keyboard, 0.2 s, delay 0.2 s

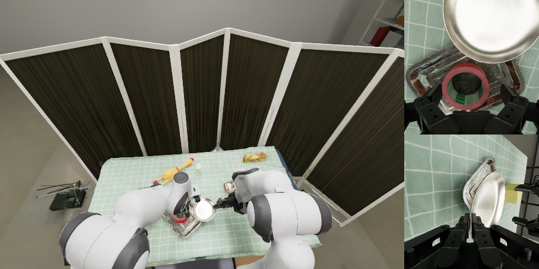R 78 1063 448, -78 62 -7, -62 -78 -9, 4. L -102 1048 436, -1 100 0, 28 0 -96, 85. Camera 1161, 0 71 70, 100 0 0

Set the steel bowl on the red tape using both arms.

R> a24 s2 i1 x4 L> a26 r2 s3 q2 x1
